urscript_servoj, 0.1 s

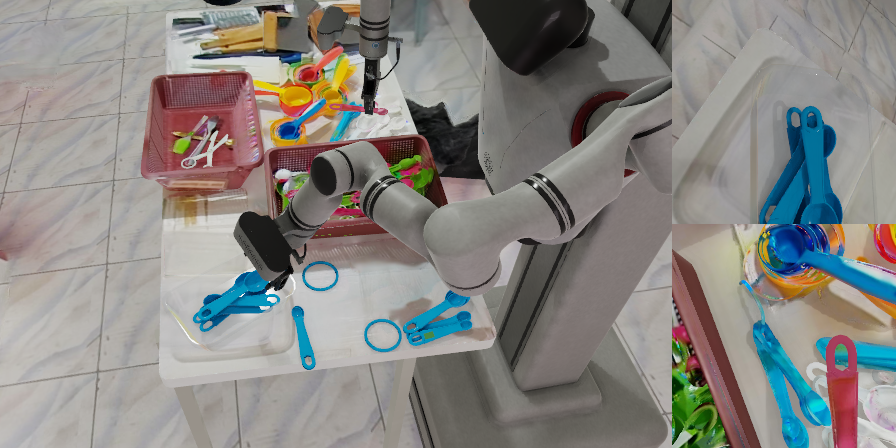R joints 15 40 -133 -119 -102 -60 244, 174 -370 121, -1 -1 -100, -39 -92 1, 13. L joints -63 -95 134 75 124 59 -274, 448 26 121, 36 -27 -89, 41 -82 41, 62. Camera 446 683 963, -12 -65 -75, -98 18 1
servoj([0.2531, 0.7056, -2.3178, -2.0769, -1.7830, -1.0389, 4.2567]) # right
rq_move(204) # right
servoj([-1.1038, -1.6553, 2.3381, 1.3058, 2.1652, 1.0276, -4.7822]) # left
rq_move(2) # left

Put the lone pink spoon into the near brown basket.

servoj([0.3451, 0.7716, -2.3310, -2.0894, -1.8044, -1.1000, 4.2949]) # right
rq_move(255) # right
rq_move(0) # left
